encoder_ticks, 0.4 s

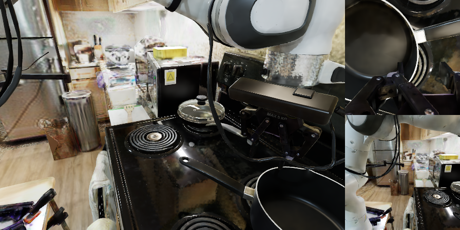R joints -4 24 -12 -88 6 111 -40, 662 -160 217, 0 0 -100, -40 92 0, 54. Camera 353 -383 477, 34 83 -44, 93 -38 0
2001,2322,1913,1052,2122,3316,1597,54

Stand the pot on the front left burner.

2004,2335,1914,1029,2125,3351,1597,54
